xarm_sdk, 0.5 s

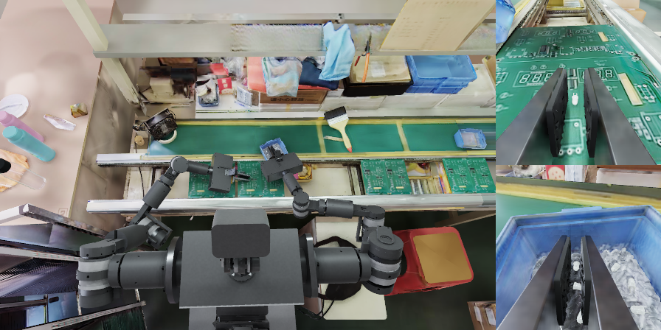R 504 -139 151, 87 30 -40, 31 -95 -4, 6. L 378 -26 128, -9 -91 -40, -100 9 0, 10. Camera -28 -3 1302, 37 -3 -93, -2 -100 2
right.set_servo_cartesian([503.6, -138.5, 150.6, -174.7, -66.4, 13.4])
right.set_gripper_position(58)
left.set_servo_cartesian([377.6, -26.3, 127.9, 179.6, -66.5, -94.9])
left.set_gripper_position(102)

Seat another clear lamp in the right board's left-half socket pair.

right.set_servo_cartesian([503.5, -137.5, 147.5, -174.8, -66.5, 13.6])
right.set_gripper_position(66)
left.set_servo_cartesian([378.6, -25.6, 124.0, 180.0, -66.6, -95.1])
left.set_gripper_position(99)
